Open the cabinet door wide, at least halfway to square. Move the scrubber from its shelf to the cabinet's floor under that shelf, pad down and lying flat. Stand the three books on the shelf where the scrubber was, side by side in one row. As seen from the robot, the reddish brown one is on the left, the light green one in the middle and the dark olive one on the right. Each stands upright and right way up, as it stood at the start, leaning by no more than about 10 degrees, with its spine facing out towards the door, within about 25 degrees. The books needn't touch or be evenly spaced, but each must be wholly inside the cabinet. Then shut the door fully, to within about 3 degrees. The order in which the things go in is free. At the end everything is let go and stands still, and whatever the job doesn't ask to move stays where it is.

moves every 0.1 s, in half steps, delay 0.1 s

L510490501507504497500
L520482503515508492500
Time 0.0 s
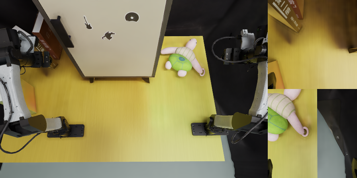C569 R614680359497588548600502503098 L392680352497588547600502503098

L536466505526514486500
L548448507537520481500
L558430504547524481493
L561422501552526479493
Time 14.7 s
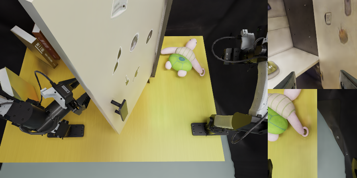C569 R614680359497588548600502503098 L466630307566496575575508434055

L463510577488478488505
L473506549490486488500
L476508539491490491506
L475506535491490491506
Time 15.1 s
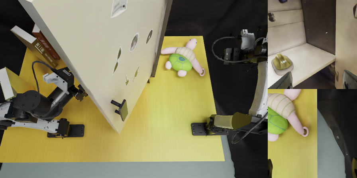C569 R614680359497588548600502503098 L463632317559499580580506441062

L467506544493484491500
L470504538494484489500
L474502529495488489500
L475498523495488489500
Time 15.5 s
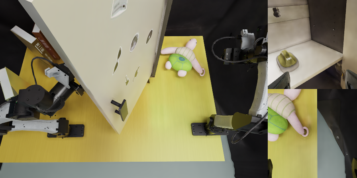C569 R614680359497588548600502503098 L461635324554501584584506446065

L473494518497488490500
L473492516498488488500
L471490518498486488500
L469490520498486488500
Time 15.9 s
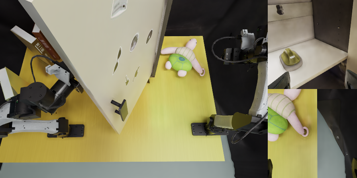C569 R614680359497588548600502503098 L459636326551502586586506449065

L471490518500486488500
L474490512500488488500
L479488507500490488500
L479486505500492488500
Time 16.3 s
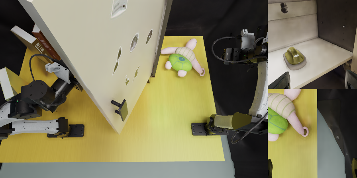C569 R614680359497588548600502503098 L458636328549503587587506451065

L479484505500492488500
L479484505500492488500
L479484503500492486500
L479484503500492488500
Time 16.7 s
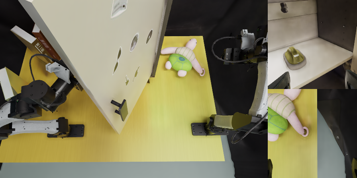C569 R614680359497588548600502503098 L458636328549503587587505451065

L483486504501492490500
L492490503501494492500
L496492501501496494500
hold
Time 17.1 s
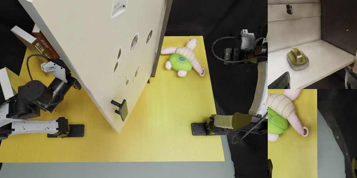C569 R614680359497588548600502503098 L456634328546500589589501454065

hold
hold
L504504499
L504504499
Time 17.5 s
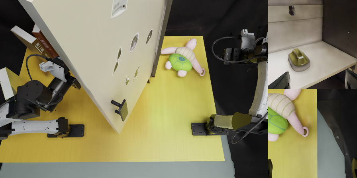C569 R614680359497588548600502503098 L455634328545500589589500455065

L504504499
hold
hold
L510510518496496501500
L515518535492490501500
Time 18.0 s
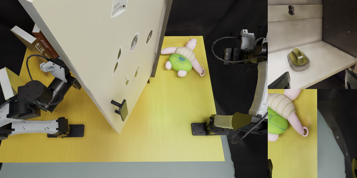C569 R614680359497588548600502503098 L455634328545500589589500455065

L524528558486480500500
L530534571484478500500
L524524558486482496500
L514516559489482494500
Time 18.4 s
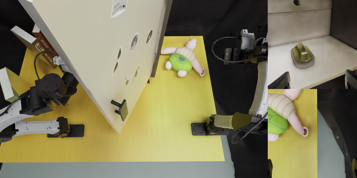C569 R614680359497588548600502503098 L461642339532509594594502467065

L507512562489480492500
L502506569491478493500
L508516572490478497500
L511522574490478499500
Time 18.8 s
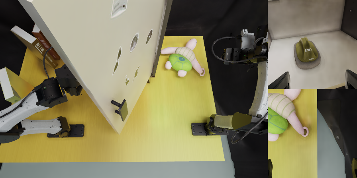C569 R614680359497588548600502503098 L463648350521515597598501478065

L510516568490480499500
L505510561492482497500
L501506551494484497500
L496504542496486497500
